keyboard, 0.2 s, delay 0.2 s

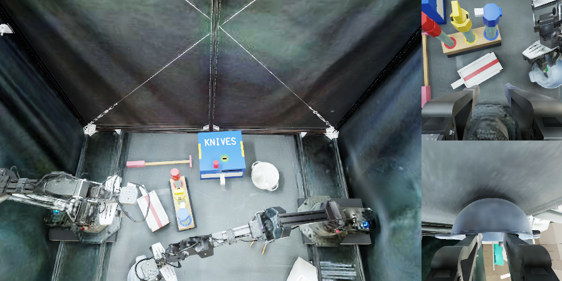R -217 1179 13, -68 63 -38, 49 -1 -87, 26. L -265 960 219, 41 91 -1, -1 -1 -100, 35. Camera 1228, 1 90 44, 100 -2 0

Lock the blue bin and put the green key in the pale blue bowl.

R> d4 r24 w2 x1
